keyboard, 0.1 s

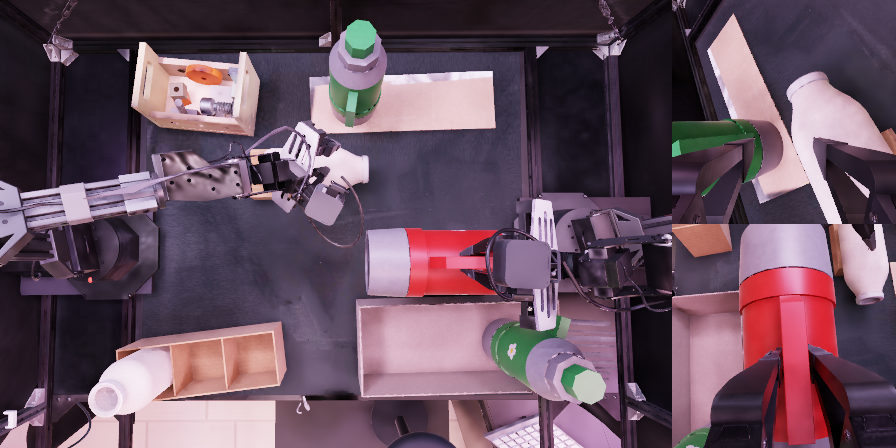R 178 552 -15, -64 77 -1, 0 1 100, 15. L -13 708 166, 62 73 29, -38 60 -71, 45. Camera 857, 0 100 7, 100 0 0

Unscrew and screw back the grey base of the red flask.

R> a2 f2 w2 x15 L> a4 r3 s3 i2 e3 l3 x3
